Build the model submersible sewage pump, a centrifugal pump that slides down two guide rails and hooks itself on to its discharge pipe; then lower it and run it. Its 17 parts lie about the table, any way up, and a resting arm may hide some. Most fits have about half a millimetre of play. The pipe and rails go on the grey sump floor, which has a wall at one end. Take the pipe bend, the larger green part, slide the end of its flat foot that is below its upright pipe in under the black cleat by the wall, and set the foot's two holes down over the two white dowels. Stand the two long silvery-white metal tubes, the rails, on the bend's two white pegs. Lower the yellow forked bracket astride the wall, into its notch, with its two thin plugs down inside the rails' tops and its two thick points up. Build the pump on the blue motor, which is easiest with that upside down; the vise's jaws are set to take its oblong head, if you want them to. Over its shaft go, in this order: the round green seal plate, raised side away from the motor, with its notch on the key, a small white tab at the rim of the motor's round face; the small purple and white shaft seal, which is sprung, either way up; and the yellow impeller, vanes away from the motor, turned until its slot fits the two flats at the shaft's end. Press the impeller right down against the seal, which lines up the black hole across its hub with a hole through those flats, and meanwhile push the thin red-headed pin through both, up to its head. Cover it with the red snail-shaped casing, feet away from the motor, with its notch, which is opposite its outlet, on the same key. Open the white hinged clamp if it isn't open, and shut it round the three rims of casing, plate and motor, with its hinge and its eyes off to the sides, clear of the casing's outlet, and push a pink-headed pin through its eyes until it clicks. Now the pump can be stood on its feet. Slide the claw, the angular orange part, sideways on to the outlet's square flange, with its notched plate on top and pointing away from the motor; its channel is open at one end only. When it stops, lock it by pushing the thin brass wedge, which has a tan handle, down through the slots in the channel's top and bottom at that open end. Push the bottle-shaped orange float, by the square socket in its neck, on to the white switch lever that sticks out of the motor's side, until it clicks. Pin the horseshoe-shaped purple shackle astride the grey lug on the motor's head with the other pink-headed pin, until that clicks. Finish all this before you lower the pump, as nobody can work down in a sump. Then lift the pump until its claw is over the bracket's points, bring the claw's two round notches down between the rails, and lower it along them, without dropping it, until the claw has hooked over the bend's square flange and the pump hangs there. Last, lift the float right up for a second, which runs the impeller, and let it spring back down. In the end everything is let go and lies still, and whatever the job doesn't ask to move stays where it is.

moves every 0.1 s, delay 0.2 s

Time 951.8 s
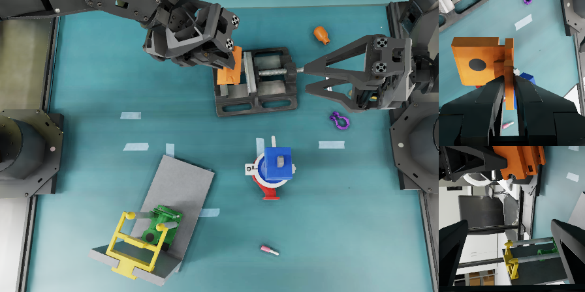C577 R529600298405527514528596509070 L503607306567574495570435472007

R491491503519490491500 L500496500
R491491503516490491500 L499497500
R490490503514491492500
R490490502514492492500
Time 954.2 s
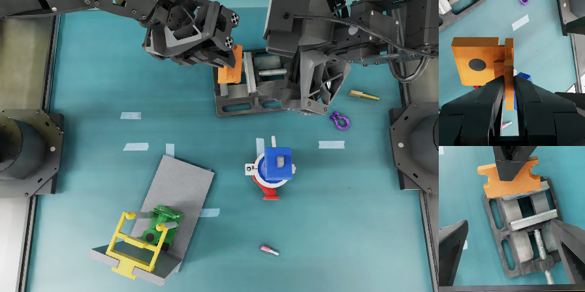C577 R514601304446580527515477596071 L503606306568573495570434471007

R492492498505496499500
R493494499502498501500
R493494499
R493494499
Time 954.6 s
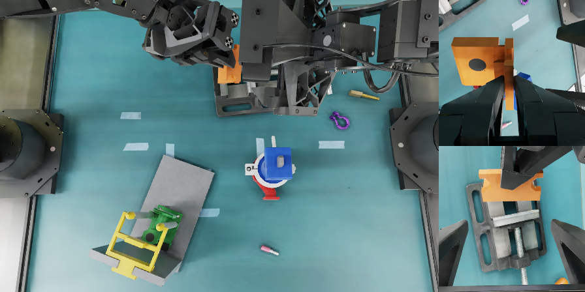C577 R511602305453582533505465594071 L503606306568574495570434471007

R494492499500498503500
R496490499500499503500
R497488498499499504500
R498488498499499504500
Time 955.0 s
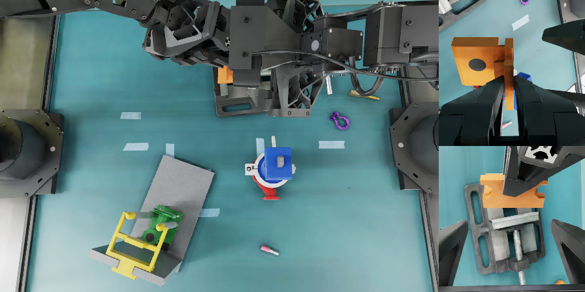C577 R510604305454582534504464593071 L503606306568574495570434471007

R498488498499500504500
R499488498499500503500
R499489499
R500492499
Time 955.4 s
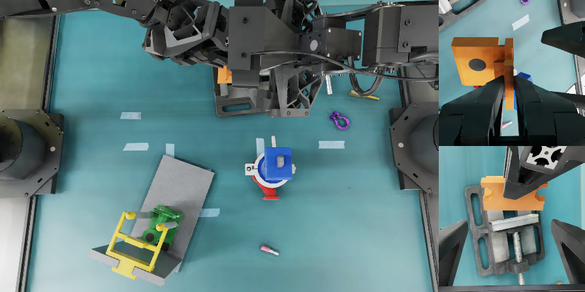C577 R509603305453582533503464593071 L503606306568574495570434471007

R501494500
R501497500
hold
hold
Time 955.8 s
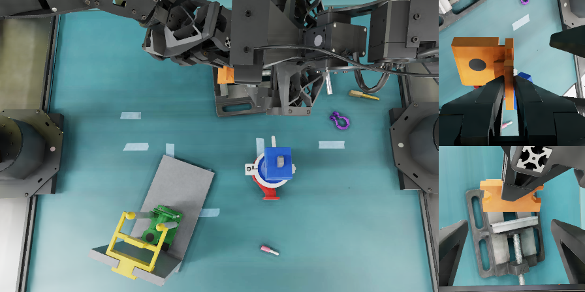C577 R509601305451581533504464593071 L503606306568574495570434471007

hold
R497505503
R494510506500501501500
R494510505
R494515505
R495518504
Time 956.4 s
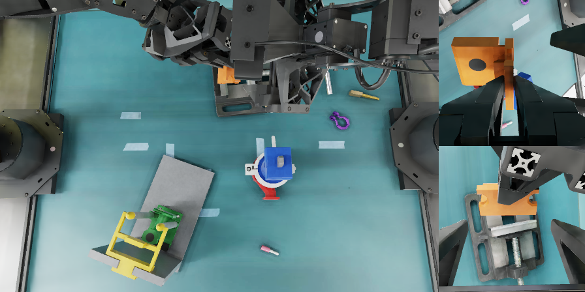C577 R508601306449580533505465593071 L503606306568574495570434471007

R497518504
R497517503
R497517503
R497517503
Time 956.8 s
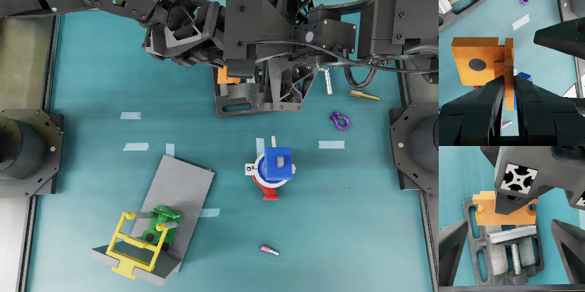C577 R506603307449579533505465593071 L503606306567574495570434471007

R498517504
R498517503
R498516503
R499514502
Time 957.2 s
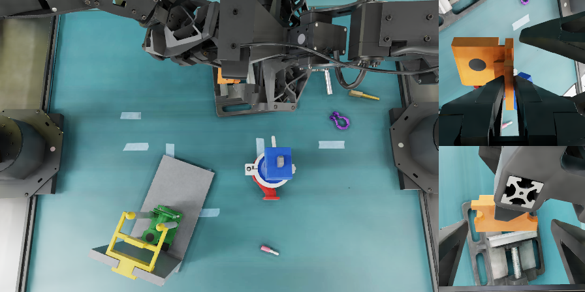C577 R504605308449579533505465593071 L503606306567574495570434471007

R500513501
R501512501
R502511500
R502511500
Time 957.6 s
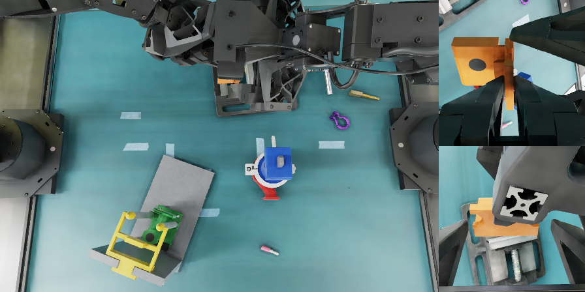C577 R504606308449579533505464593071 L503606306567574495570434471007

R502510501
R501508501499500499474
R501505500499500499474
R500503500500500500485
R500502501500500499490
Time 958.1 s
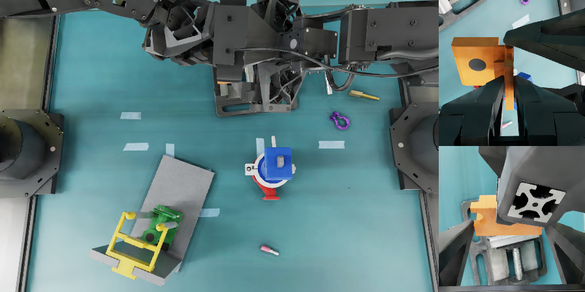C577 R504608308450580533505465593058 L503606306567574495570434471007

R501502500500500499489
R501502500500500500489
hold
R500502499
R501500500
hold
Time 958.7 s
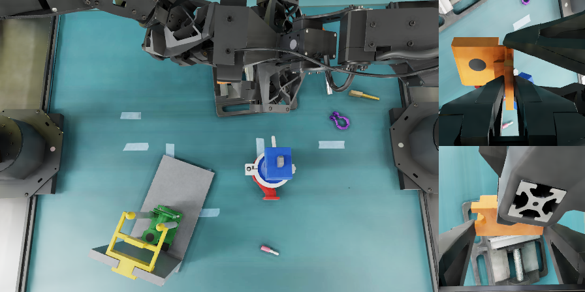C577 R504608308450580533505465594056 L503606306567574495570434471007

hold
L501499499500500499515
L501500499500500500515
L500500500500500500512
R499497500
R499497500
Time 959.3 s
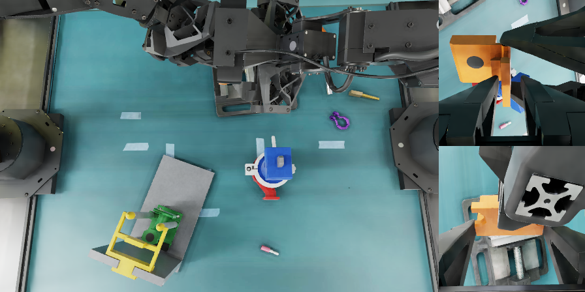C577 R504609308451581533505465594056 L504606306568573495569434472019

R499497500
R499497500
R499497500 L495495500
R499497500 L490490501
R499497500 L483481502
R499498500 L478476504
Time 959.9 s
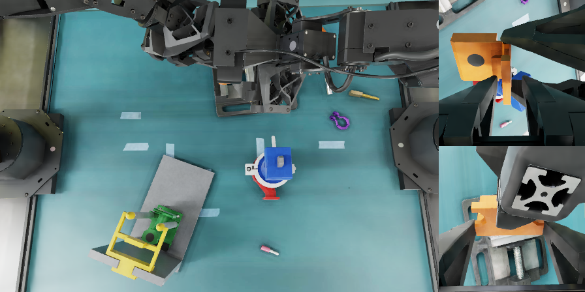C577 R504609308451581533505465594056 L503605306568574494570434471020

R499498500 L483483506
R499498500 L491493506
L498500504
L499501504
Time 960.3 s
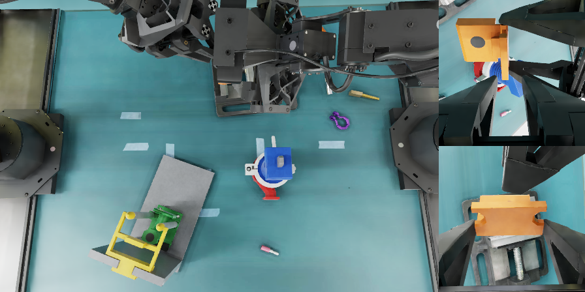C577 R504609308450580533505465594056 L497598305568573494569434471020

L499501504
L499501504
L500501503
L500501503
hold
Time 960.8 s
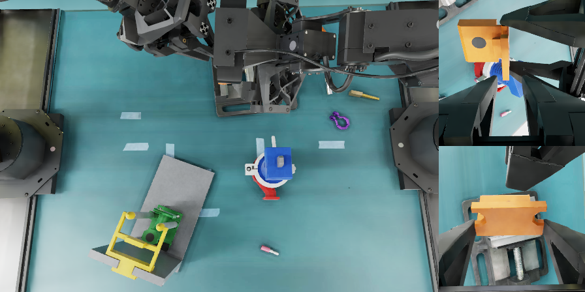C577 R504609308450580533505465594056 L497598306568573494569434471020

hold
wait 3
R505486498500498498490
R510471497501496497490
R508474497501497498490
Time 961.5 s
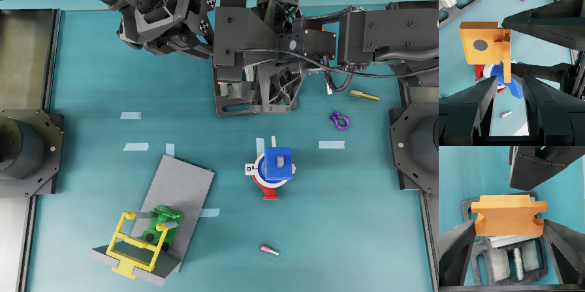C577 R504608308450580533505465593056 L497598306568573495569434471020

R518478494501493496490 L494490500
R528483490502489493490 L488480500501502499500
R529484490502489493490 L487474501501502498500
R529488483502488493490 L499475500503507496500
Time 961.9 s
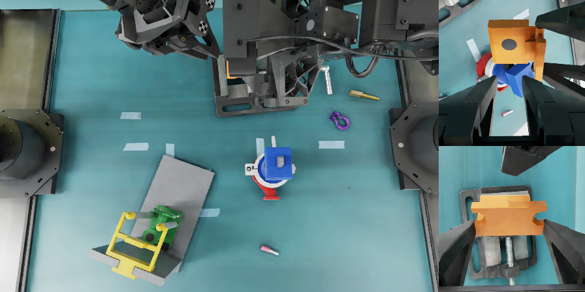C577 R509600307452582531496463593056 L496598306567574494570435471020

R529493475502487491490 L511479498505513494500
R526496474502488491490 L515484498504513494500
R519500466502487490490 L518490498503513495508
R514503460503486489490 L522491498504514495508
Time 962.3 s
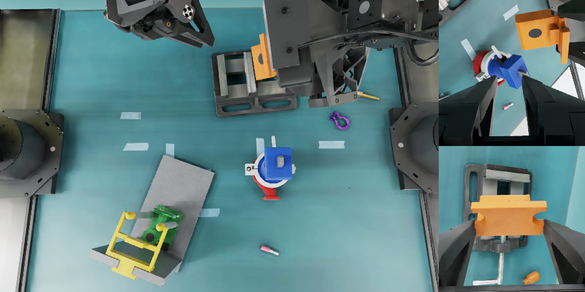C577 R517594304454584528483461590056 L495591306569572492564433463020

R510502462503486491490 L521493497503512495505
R505501460503486491490 L521493496503513495505
R502502460503486490490 L522493495504514495505
R501504462503487491490 L520493496503513495500
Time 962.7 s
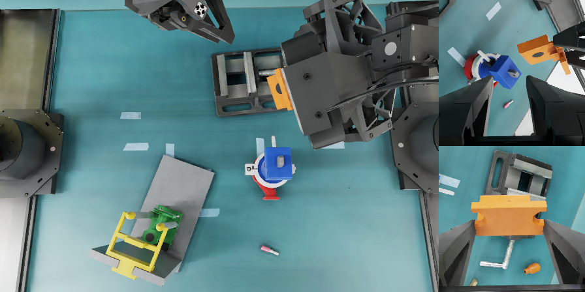C577 R523593291460588524464461585056 L502587305572568482552432448029

R499509460503486490490 L521494494503513494505
R497511459503486490490 L522494493504515494500
R497512463503487491490 L520494492503513495500
R495519465503486491490 L520494490503514495505
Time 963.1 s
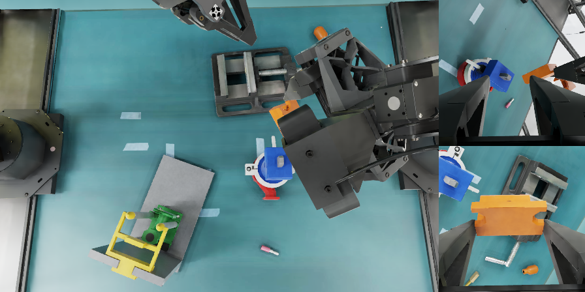C577 R523593280464591521450462578056 L508586304572565475539432438034

R493525467504485490490 L521494488504515494500
R493526470503487490490 L519495488503514494500
R492530475503487490490 L519494485503514494500
R491535479503486490490 L520495482504515494500
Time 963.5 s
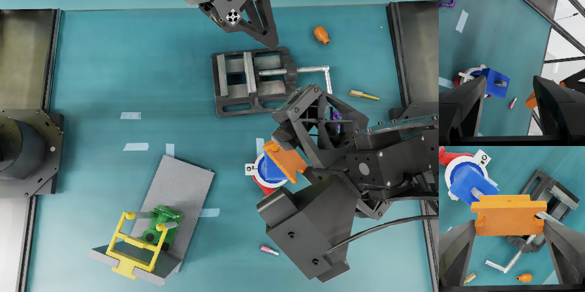C577 R521598269470593519435465567056 L514585302571562466524434429040

R492534483503487491490 L518495482503514495500
R491536486503487491490 L518495478503515494508
R491540488503486490490 L518494477504517494508
R492538490503487491490 L516494479504515494505
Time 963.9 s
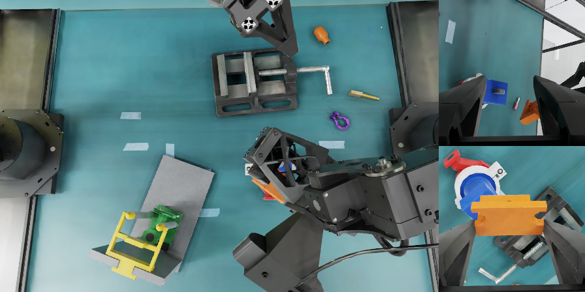C577 R518608262477595519422470555056 L521585300569560459508437423040

R492538492503487491490 L516496478503516494505
R492540493503486490490 L517496476504517493500
R494538494502488491490 L515496478503515494500
R493537493502488491490 L514498475503515494505
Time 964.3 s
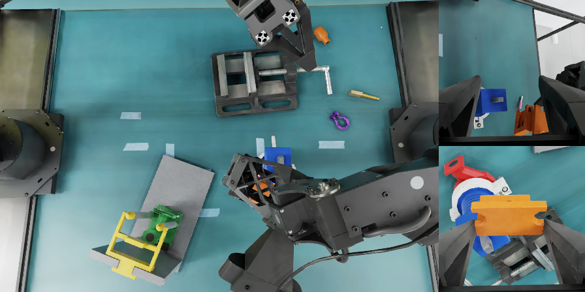C577 R513621259484597519411477539056 L527585296564558450488442419050

R491539494503487490490 L514500474504517494505
R491536495503488491490 L512501476503515494500
R492536495503488491490 L509504476503516494505
R492538495503487491490 L507507477504517493500
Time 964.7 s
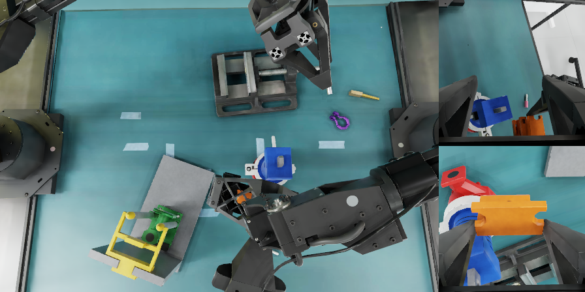C577 R510634258491597521404486524056 L533587291558558442471448419056

R493535495502488492490 L506507479503515494500
R498536495502488492490 L503511479504517493500
R502538494503487491490 L499515479505520492500
R503528496502491493490 L498509482503515495500
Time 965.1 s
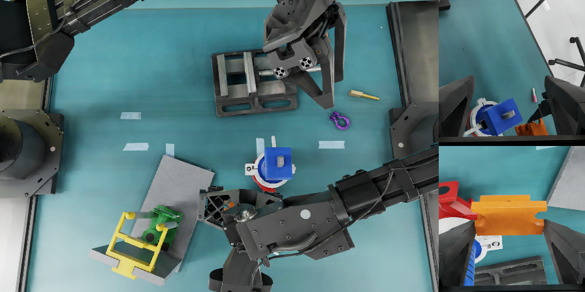C577 R507646256497597523401494509056 L536592287551558436455455423060

R512515496501495496490 L496511484502515495508
R520507495 L493514485504518493508
R521505496 L490520485505521492506
R516499495 L489523485505522492500
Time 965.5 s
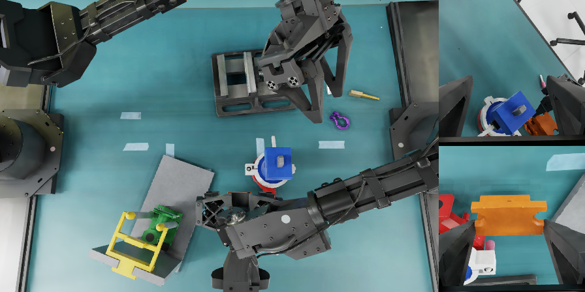C577 R507655256501597525400500501056 L535599284542559431438463431065

R511497497 L488525486504522493500
R508496497 L487527486504522494500
R507497497 L487527486505522494500
R507497497 L487527486505522494500
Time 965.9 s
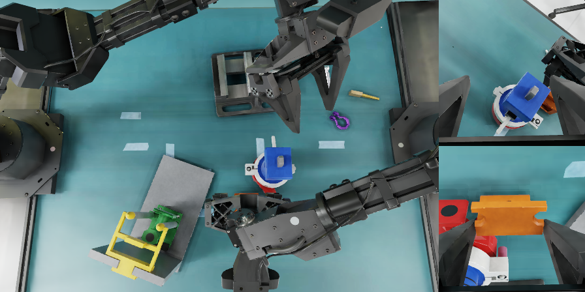C577 R510656256501597525400501500056 L532609283531561427419476446068

R507497497 L487526486505522494500
R505497498 L487524486505522494500
R504499499 L491514488503515496500
R502499499 L493509489503513495500
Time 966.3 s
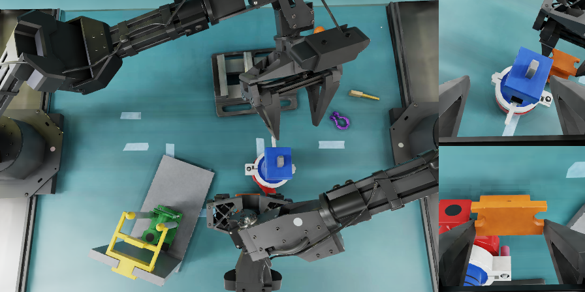C577 R511656255501597525400501499056 L528620282517565426406487467068

L493508489503513495500
L493510489503514495500
L494506490502510497500
L495503489501509497500
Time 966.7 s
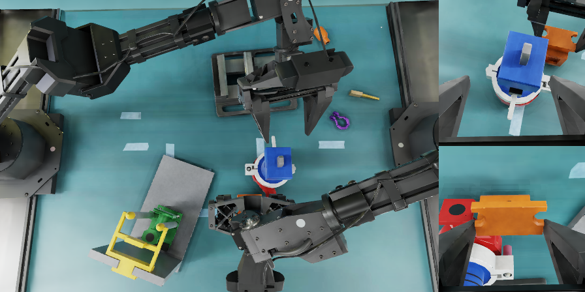C577 R512655255501597525400501499056 L526626282510568427402493480068

L495502489501508497500
L495503490501508498500
L495503490501507499500
L495503489500507499500
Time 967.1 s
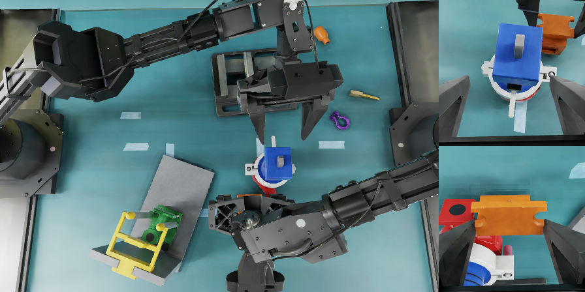C577 R512655255501597525400501499056 L525630281505570429400498491068

L496501490500508497500
L496499490500506498500
L497496491500504499500
L497495491
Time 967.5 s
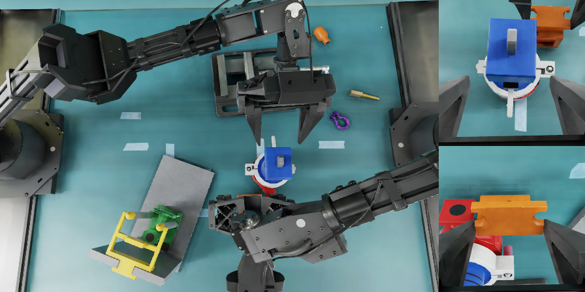C577 R512655255501597525400501499056 L524633281501571430400499497068

L498494490
L498494490
L498494490
L498494492
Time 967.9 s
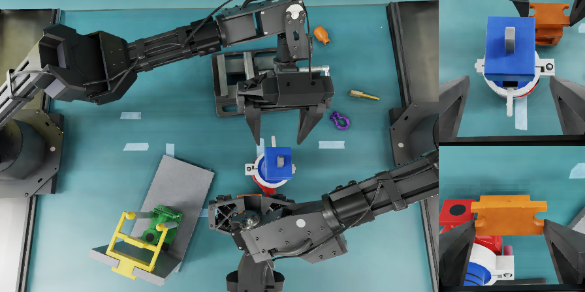C577 R512655255501597525400501499056 L524633281501572430400500499068

L499494495
L499495498
L499495500
L500496500
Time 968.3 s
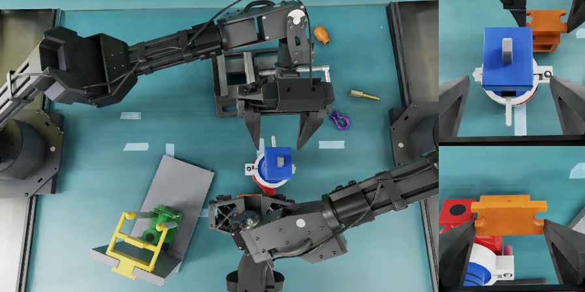C577 R512655255501597525400501499056 L523633279499571430400500500068

L500496500
L500496500
L500496501
hold
hold
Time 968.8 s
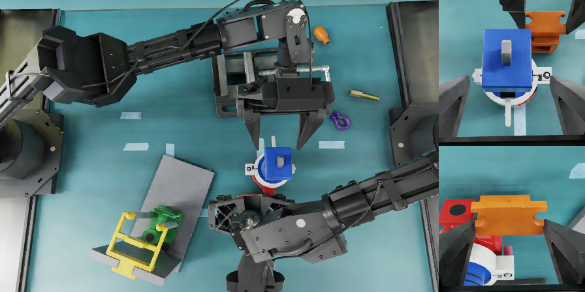C577 R512655255501597525400501499056 L523632278499571430400500501068

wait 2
L501504496
L502508491
L502512488
L501512487
L500511488
L499509491500501501500
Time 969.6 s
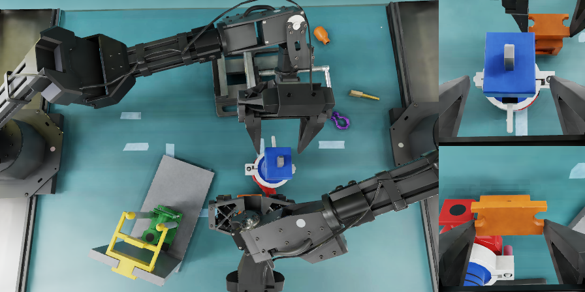C577 R512655255501597525400501499056 L524634276500571429400500500068

L499509493
L499509493
L500509493
L500508493
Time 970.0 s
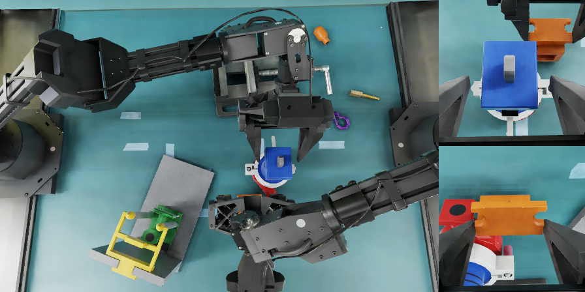C577 R512655255501597525400501499056 L524637273499571429400499500068

L499505495
L499505498
L499503499
L499502499
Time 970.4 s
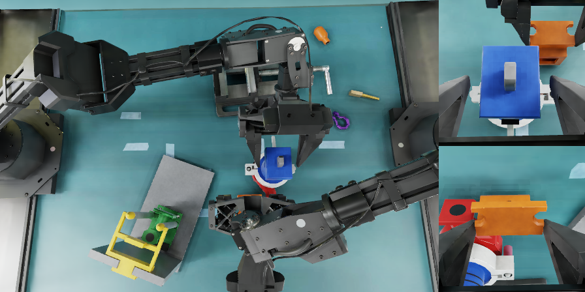C577 R512655255501597525400501499056 L524638272499571429400499500068

L499502499
hold
L499502499
L499502499
hold
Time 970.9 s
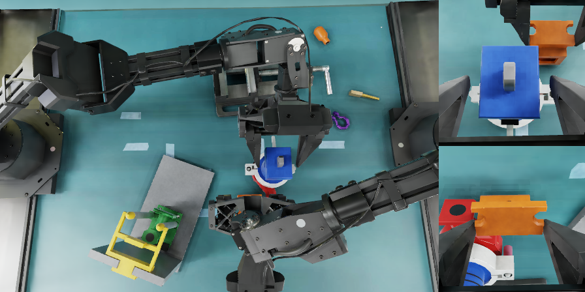C577 R512655255501597525400501499056 L524639272499571429400499500068

hold
hold
L500500501500500500464
L500500501500500500465
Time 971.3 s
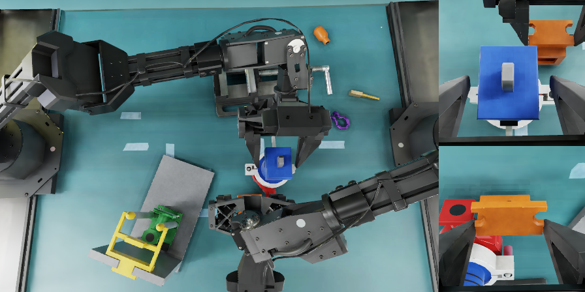C577 R512655255501597525400501499056 L524639271499571429400499501068

L500500501500500500477
L500500501500500500488
L500500500499500500488
L500500500499500500488
